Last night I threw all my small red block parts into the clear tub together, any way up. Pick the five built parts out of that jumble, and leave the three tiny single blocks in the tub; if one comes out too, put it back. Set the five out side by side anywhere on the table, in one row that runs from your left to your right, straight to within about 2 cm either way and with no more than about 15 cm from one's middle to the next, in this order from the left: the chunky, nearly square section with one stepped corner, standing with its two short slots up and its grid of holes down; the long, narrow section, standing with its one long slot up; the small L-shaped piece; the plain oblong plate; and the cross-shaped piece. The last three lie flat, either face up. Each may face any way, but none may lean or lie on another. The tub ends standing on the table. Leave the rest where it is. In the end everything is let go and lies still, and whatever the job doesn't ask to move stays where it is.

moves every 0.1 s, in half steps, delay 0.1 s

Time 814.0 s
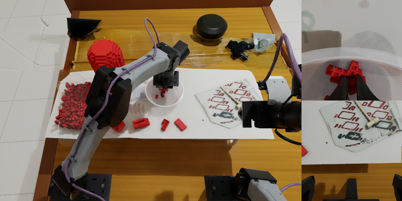C563 R574622301500591541600500500089 L511670352499599513600501495009

L506402498501502484500
L514376505507502474500
L512380505509502472500
L510390507509500476500
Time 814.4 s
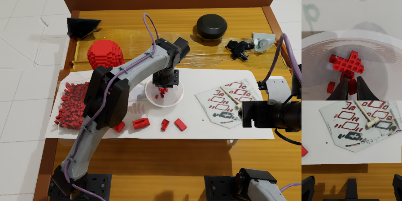C563 R574622301500591541600500500089 L512662350503599511600498494009

L507418510509500480500
L501448510505498486500
L501460510503498488500
L501460510503498490500
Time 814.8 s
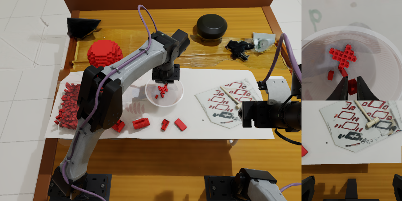C563 R574622301500591541600500500089 L513657350507599512600494493009

L501460510505498490500
L503460512505498490500
L505460514507498490500
L505466512506500492500
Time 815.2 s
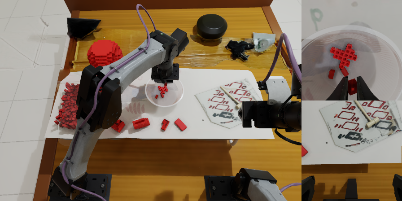C563 R574622301500591541600500500089 L512655351508599512600492494009

L506476508506500494500
L506490504
hold
L500506498
